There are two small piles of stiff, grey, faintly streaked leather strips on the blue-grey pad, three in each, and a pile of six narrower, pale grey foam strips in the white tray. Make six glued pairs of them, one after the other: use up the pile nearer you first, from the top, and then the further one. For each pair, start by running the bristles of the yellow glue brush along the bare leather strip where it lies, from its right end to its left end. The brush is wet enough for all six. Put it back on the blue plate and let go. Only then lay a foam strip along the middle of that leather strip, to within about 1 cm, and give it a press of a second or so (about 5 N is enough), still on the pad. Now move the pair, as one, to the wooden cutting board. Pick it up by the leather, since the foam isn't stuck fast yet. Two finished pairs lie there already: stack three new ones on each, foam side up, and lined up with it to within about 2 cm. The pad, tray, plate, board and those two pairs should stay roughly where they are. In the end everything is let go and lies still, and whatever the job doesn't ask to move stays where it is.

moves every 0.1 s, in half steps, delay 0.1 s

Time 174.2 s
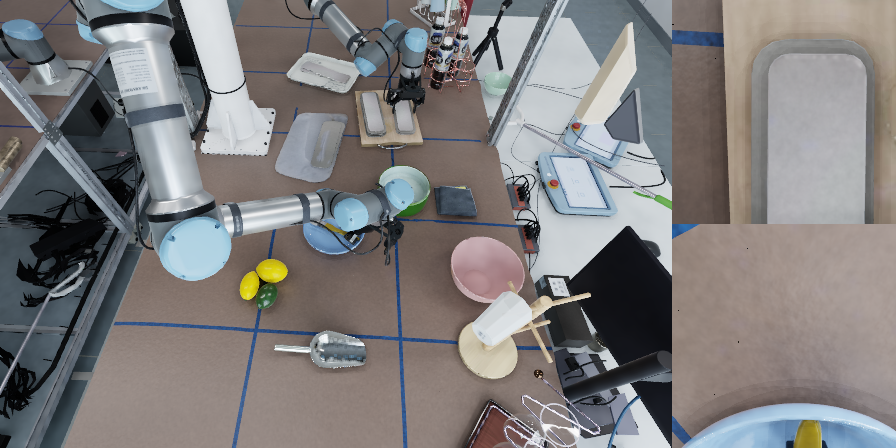C556 R509746408463591519454500411017 L569746557500600500400500499083

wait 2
R500488500 L500490502
R500474500 L500480502
R500440504500498500490 L500456502
R498408506 L500434506
R496384534500486500490 L485412523500492500500
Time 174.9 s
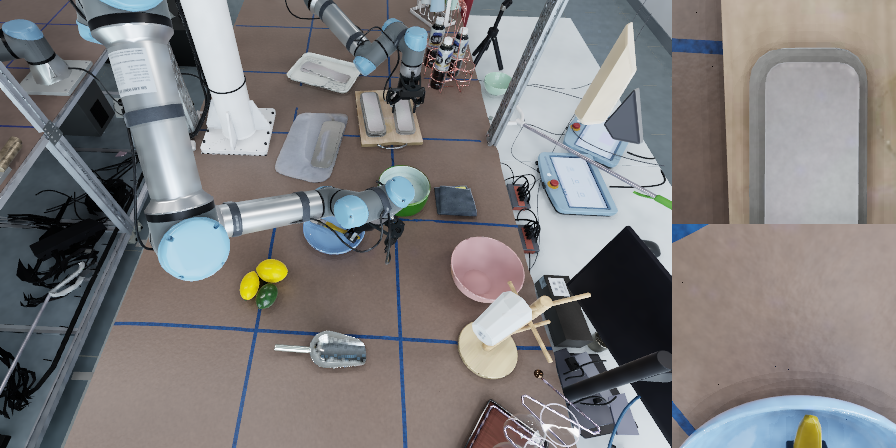C556 R509743409463591519454500411017 L568744557500600500400500499083

R494368561500474500490 L470398536500486500500
R491382607500456498490 L436398568500472500500
R489400649500438496490 L406404594500462500500
R485432681497426488490 L377426622500450500485
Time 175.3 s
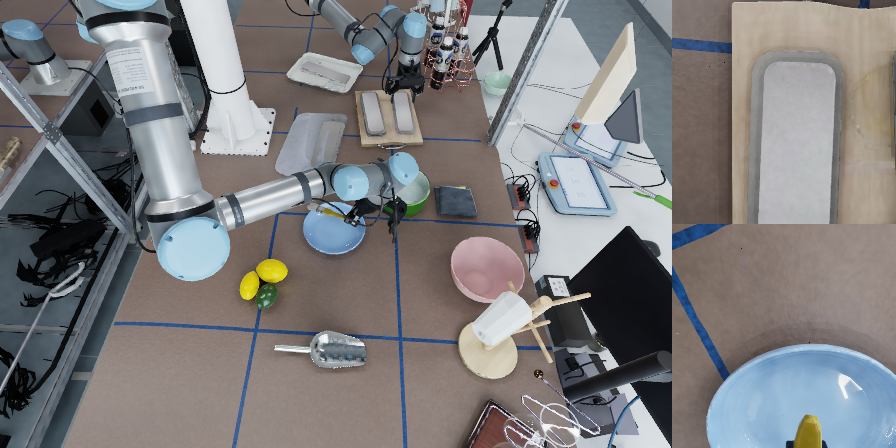C556 R509729415462591515462500408017 L565733560500600499400500494083

R483460705497416484490 L354446639500442500485
R482478720498410476490 L341466650500438500485
R482490728500408470490 L331482655502434500490
R482494732504406466490 L327490657502434500495
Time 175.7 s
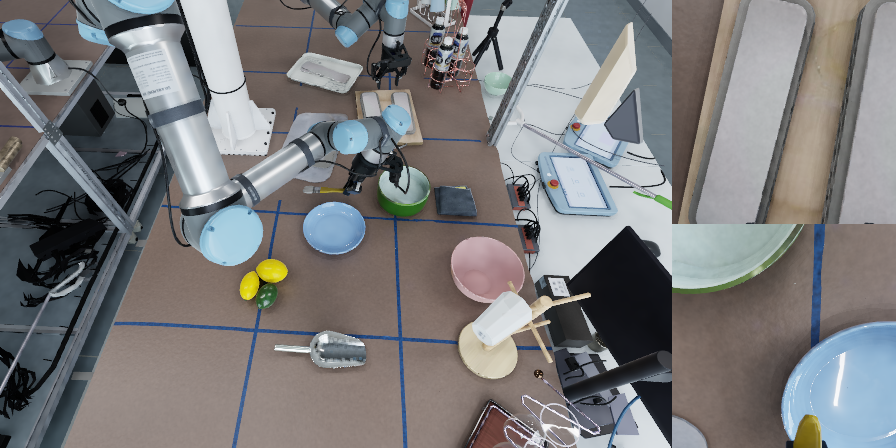C556 R508723438464593502494500400017 L549726575500600499404500472070

R485498733508406463490 L326494659502432500500
R485500737512406463490 L326496659500432500500
R485500737514406465490 L326496659500432500500
R485506735518408467490 L326496659500432500500
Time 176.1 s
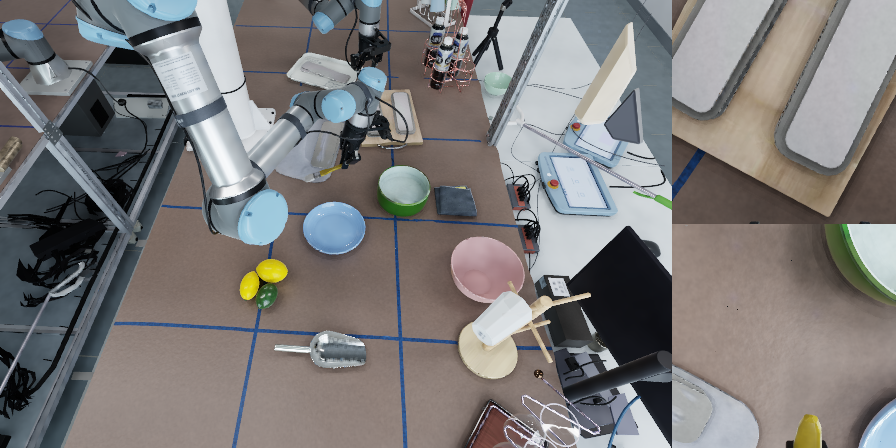C556 R506723465480598493533500405017 L528726594500600500416500446068

R484512731520410469490 L326496659500432500500
R485522701518422475490 L327494657500432500500
R485530673517434479490 L327494657500432500500
R488528625513452485490 L331494653500434500500
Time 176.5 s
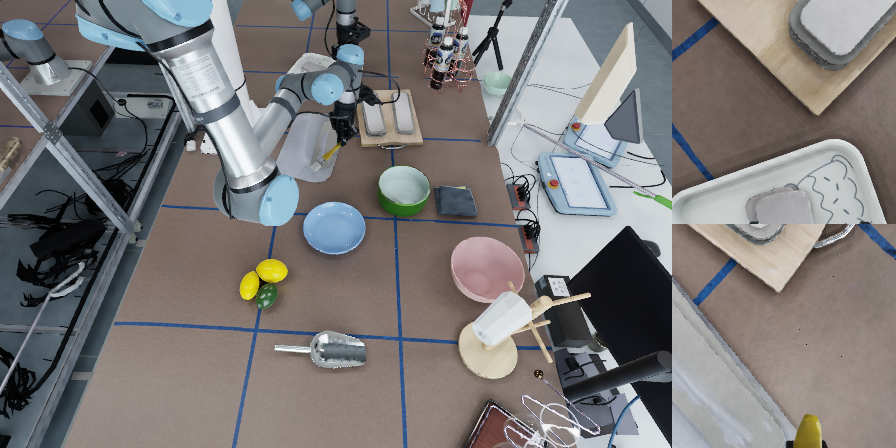C556 R505724492495600496564500424017 L507726613500600500434500425068

R491524585509468491490 L335494649500436500500
R493516551506482496490 L360494627500446500500
R496510528504490498490 L382494608500454500500
R497506514 L419494575500468500500
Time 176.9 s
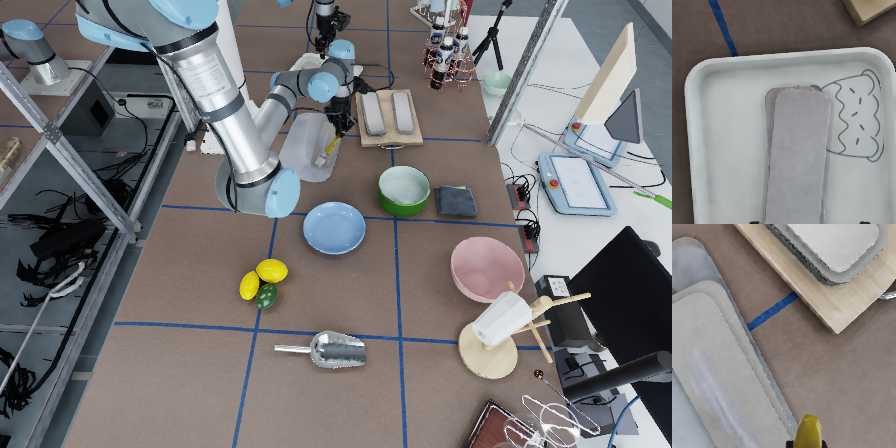C556 R504727503500600500576500435017 L488726630500600500456500410068

R497504508 L447496549500478500500
R496502506 L470496528500488500500
R496502504 L485498515500494500500
R496502502 L493498508
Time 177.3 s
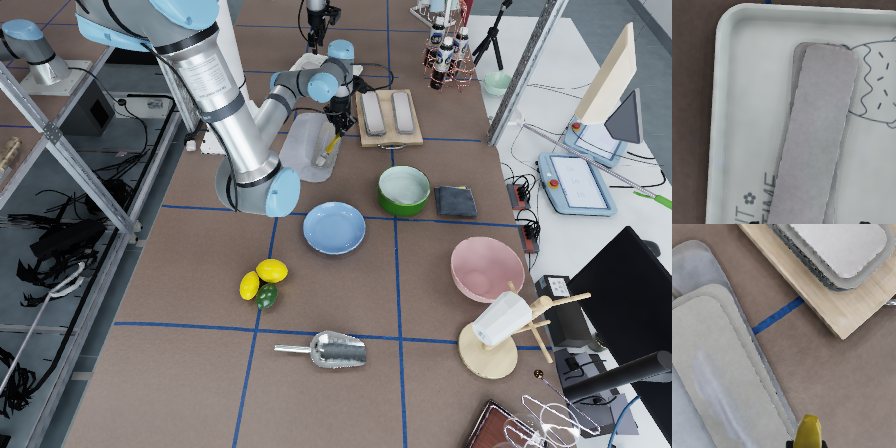C556 R504727504500600500576500436017 L480725637500600500466500406068

R498502502 L496498506
L498498504
hold
hold
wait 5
